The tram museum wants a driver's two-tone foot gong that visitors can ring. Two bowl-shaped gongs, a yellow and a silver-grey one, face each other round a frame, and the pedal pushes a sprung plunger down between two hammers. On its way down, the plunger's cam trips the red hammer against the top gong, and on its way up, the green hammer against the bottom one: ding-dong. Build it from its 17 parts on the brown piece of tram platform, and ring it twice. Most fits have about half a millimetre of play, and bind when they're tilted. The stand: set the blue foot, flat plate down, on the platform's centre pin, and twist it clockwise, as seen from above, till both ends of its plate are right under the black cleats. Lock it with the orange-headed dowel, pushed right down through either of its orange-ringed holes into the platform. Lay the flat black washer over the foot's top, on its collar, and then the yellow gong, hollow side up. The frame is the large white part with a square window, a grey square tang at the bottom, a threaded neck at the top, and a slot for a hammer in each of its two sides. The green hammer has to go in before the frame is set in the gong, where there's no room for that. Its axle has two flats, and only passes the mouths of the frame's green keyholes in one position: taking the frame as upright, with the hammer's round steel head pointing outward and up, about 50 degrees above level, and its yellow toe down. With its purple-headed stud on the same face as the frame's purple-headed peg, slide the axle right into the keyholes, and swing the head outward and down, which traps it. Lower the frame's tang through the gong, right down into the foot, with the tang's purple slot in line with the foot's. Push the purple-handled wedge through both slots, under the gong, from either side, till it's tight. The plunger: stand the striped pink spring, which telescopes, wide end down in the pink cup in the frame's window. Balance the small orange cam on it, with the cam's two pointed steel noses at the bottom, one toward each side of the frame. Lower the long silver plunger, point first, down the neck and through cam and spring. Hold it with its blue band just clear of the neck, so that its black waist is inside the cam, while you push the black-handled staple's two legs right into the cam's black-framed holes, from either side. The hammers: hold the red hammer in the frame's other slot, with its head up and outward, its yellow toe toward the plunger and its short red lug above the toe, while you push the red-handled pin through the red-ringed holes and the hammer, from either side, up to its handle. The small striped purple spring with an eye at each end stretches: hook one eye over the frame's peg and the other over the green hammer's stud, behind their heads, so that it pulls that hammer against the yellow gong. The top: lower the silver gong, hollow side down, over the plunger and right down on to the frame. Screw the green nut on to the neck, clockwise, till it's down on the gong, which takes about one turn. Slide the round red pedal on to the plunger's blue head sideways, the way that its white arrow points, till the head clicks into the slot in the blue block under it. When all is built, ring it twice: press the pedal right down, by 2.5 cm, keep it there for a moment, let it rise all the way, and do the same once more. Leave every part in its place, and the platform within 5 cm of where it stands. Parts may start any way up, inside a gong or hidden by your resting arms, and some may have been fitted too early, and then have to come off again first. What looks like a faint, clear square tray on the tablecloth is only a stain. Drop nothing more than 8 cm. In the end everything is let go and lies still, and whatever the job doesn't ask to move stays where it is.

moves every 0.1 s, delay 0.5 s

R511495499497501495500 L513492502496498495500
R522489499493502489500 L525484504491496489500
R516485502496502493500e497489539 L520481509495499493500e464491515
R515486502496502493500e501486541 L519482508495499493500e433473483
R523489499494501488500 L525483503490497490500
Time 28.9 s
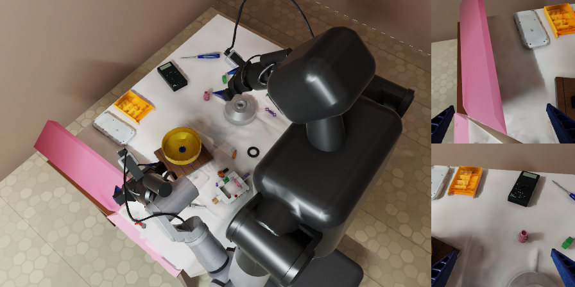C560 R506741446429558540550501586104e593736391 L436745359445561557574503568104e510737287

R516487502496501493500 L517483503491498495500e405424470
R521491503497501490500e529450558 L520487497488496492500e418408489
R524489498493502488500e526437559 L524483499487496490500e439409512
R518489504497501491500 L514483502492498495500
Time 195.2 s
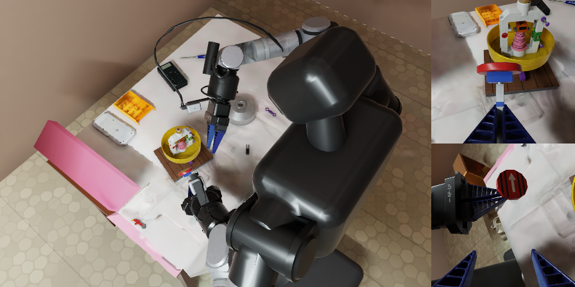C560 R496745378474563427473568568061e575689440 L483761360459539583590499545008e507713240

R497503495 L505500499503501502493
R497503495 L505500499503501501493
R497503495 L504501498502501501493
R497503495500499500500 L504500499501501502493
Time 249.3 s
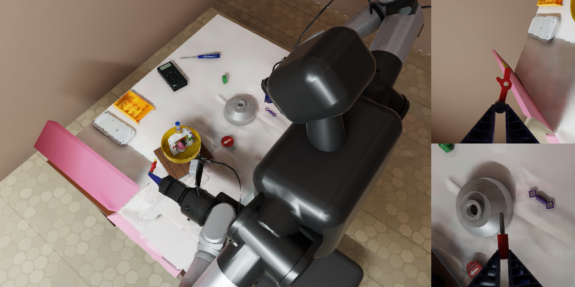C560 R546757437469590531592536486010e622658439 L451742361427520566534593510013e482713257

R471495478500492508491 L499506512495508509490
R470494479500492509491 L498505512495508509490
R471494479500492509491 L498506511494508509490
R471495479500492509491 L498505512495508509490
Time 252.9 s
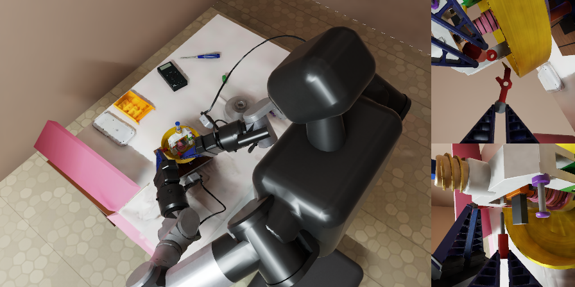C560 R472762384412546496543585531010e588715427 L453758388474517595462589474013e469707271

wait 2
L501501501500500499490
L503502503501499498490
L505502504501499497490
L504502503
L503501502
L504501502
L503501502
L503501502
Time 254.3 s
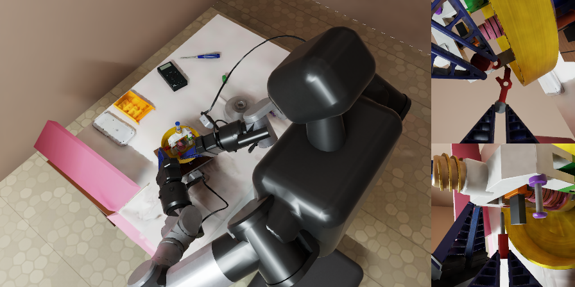C560 R472763384412546496543585531010e588715427 L455759390473517595465590474013e470708272

L508500504
L500500500500500500490
hold
hold
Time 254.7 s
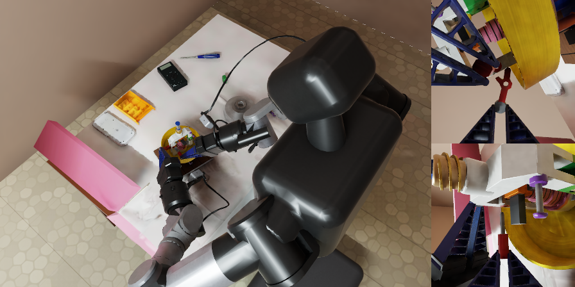C560 R472763384412546496543585531010e588715427 L455759391472517595465590474013e470708272

hold
hold
L501500502
L502500503500502499490
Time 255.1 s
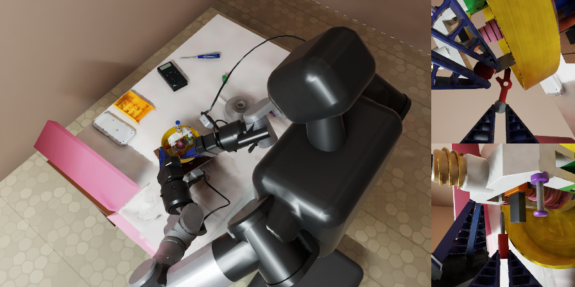C560 R472763384412546496543585531010e588715427 L455759391472517594464590473013e470709272

L504500504
L506500504
L508500505
L500500500500500500490
L500500500
hold
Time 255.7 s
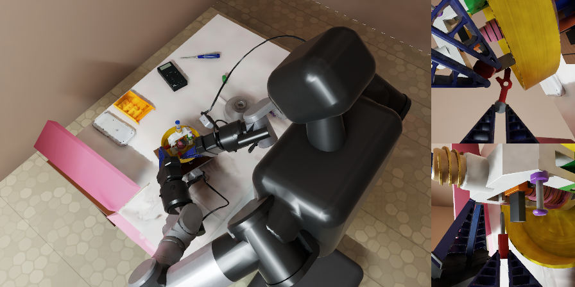C560 R472763384412546496543585531010e588715427 L455759391473517595465590474013e470708273

hold
hold
L500500501500501500490
L499500500501503499490
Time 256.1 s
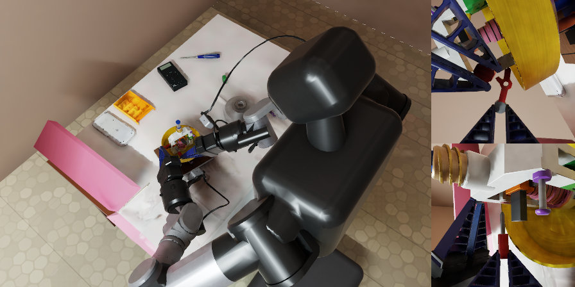C560 R472763384412546496543585531010e588715427 L455759392473517595464590474013e470709273

hold
hold
hold
L501501500
hold
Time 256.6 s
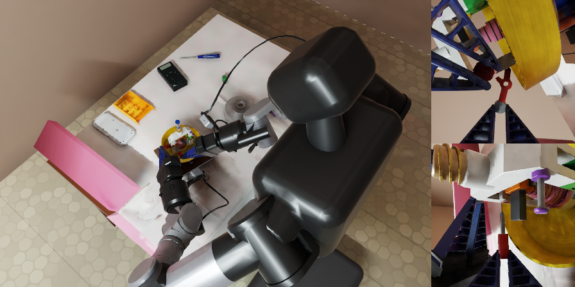C560 R472763384412546496543585531010e588715427 L455759392475517595465590475013e469708273

L502501500
L502500501
L501501502
L502500503
L503500502
L500500500
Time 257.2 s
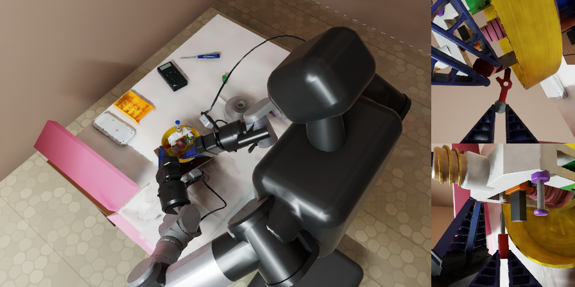C560 R472763384412546496543585531010e588715427 L455759392475516596464590475013e469708273

hold
hold
hold
hold
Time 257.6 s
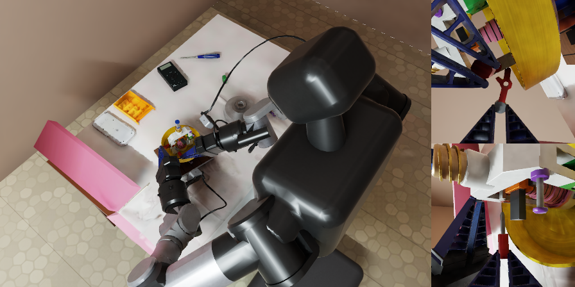C560 R472763384412546496543585531010e588715427 L455759392475517595464590475013e469708273

hold
L499499500499500500490
hold
hold
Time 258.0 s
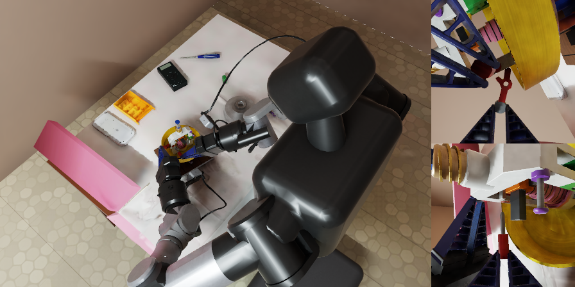C560 R472763384412546496543585531010e588715427 L455759392476517595465590475013e469708273

L499499501
L499499502
hold
L500499502
L502499501
L503499500
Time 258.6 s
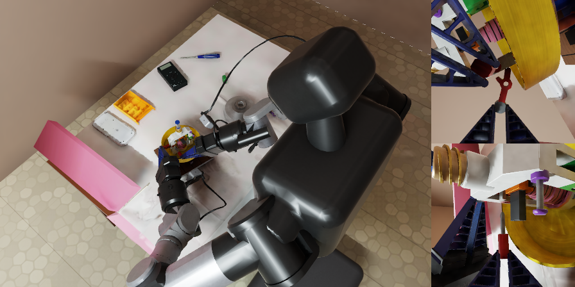C560 R472763384412546496543585531010e588715427 L455759392476518595465590474013e469707273

L503499500
L503499501
L502500502
L502500503
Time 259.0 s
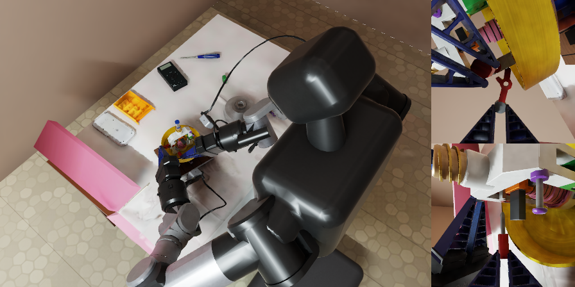C560 R472763384412546496543585531010e588715427 L454759392476518595464590474013e469708273

L504500504
L500500500
L500500500
hold
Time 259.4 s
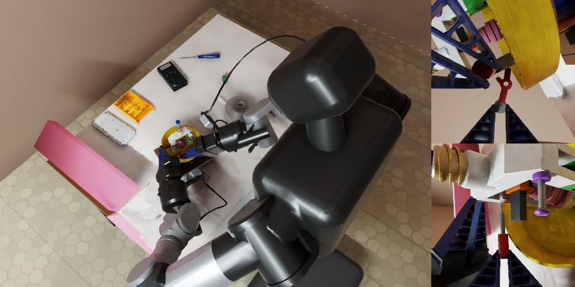C560 R472763384412546496543585531010e588715427 L455759392475518595464590474013e469708273

hold
hold
L500500500
L499500500500501500490
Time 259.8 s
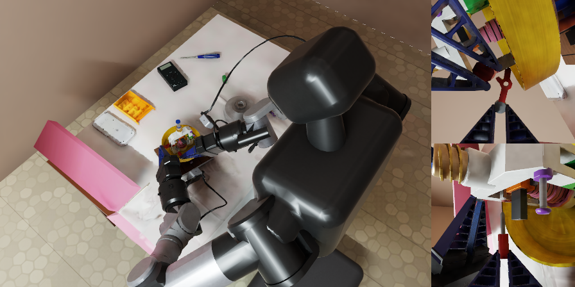C560 R472763384412546496543585531010e588715427 L455759392475517595465590474013e469708273

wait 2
L500500499
L501500498
L502500499
L502501500
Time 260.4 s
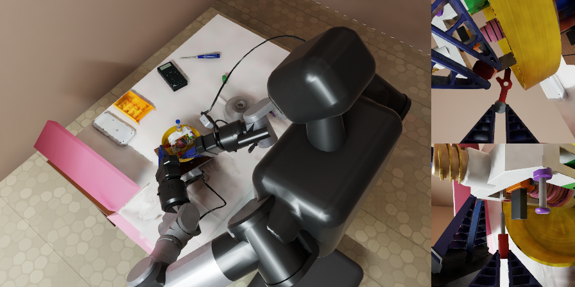C560 R472763384412546496543585531010e588715427 L455759393476517596464590475013e469708273

L501501501
L500501503
L501501503
L500500500
L500500500
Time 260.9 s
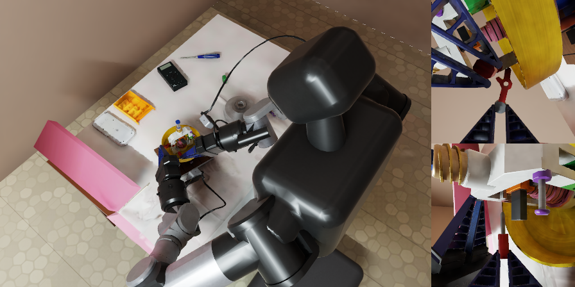C560 R472763384412546496543585531010e588715427 L455758393476517596464590475013e469707273

hold
hold
hold
L499500500
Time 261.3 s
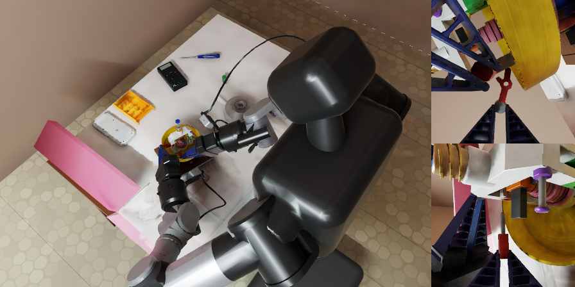C560 R472763384412546496543585531010e588715427 L455759393476517596464590475013e469708274

L499500500501501499490
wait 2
L499499501
L499499502
L500499502
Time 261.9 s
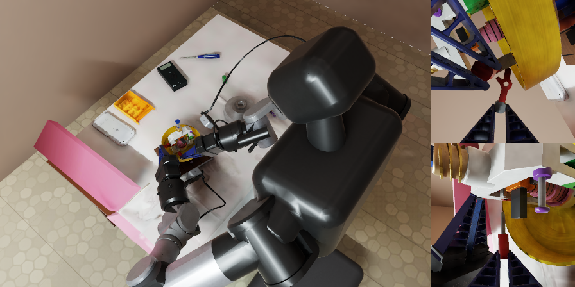C560 R472763384412546496543585531010e588715427 L454759393477517596465590476013e469708274

hold
L502499500
L503499499
L504499499
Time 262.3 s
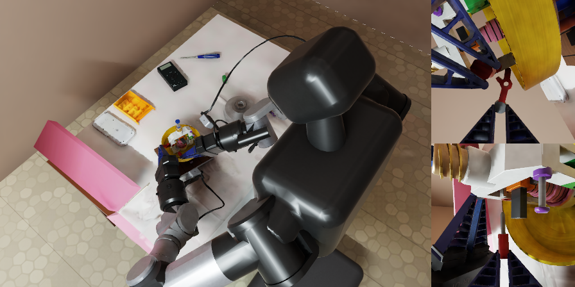C560 R472763384412546496543585531010e588715427 L454759393477517596465590476013e469708274

L503499500
L503500501
L503500503
L504500504
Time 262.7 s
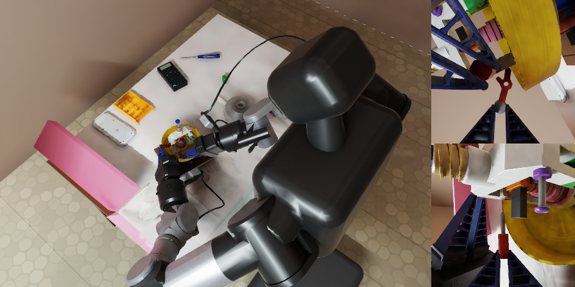C560 R472763384412546496543585531010e588715427 L454759393477517596465590475013e469708274

L500500500
L500500500
hold
hold
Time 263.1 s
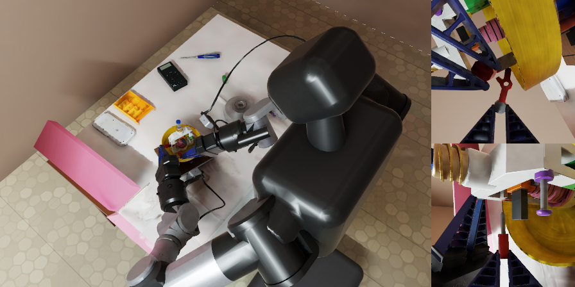C560 R472763384412546496543585531010e588715427 L455759393477517596465590475013e469708274

hold
L500500500499501500490
L500500499498503499490
L500500499499503499490
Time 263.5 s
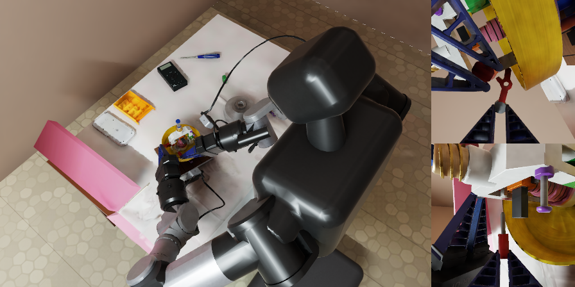C560 R472763384412546496543585531010e588715427 L454759393477517596465590476013e469707274

hold
hold
hold
hold
hold
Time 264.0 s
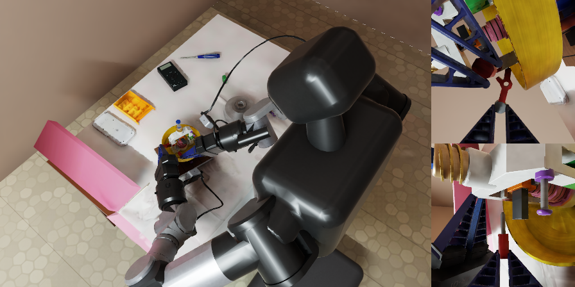C560 R472763384412546496543585531010e588715427 L454759394480518596465590476013e468706274

hold
hold
L500500498
L500500497501499500490
L499500497
L500500499
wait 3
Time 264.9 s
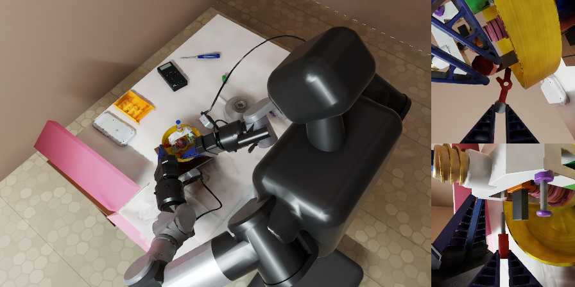C560 R472763384412546496543585531010e588715427 L454759393480518596464590476013e468706274

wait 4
L499500501501501501490
L500500501
hold
L502501501
L502501501
L503501502
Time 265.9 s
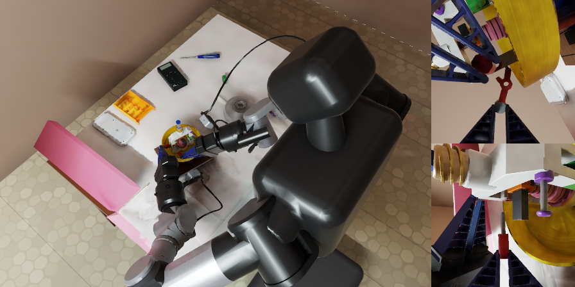C560 R472763384412546496543585531010e588715427 L454758393480516597464591477013e468706274

L503500502
L504500502
L504500502
L505500503
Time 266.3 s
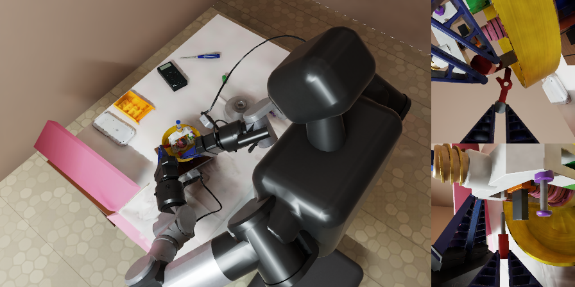C560 R472763384412546496543585531010e588715427 L455759393480516597464590477013e468707274

L505500503
L505500503
L505500503
L505500504
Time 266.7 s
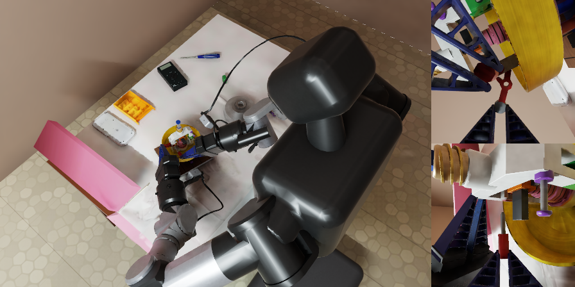C560 R472763384412546496543585531010e588715427 L456759394480517597464590477013e468707274

L505500503
L504500502
L503500502
hold
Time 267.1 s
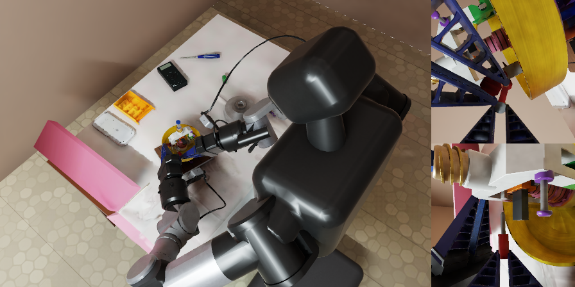C560 R472763384412546496543585531010e588715427 L458759395480517597464590477013e469708275

hold
hold
hold
hold
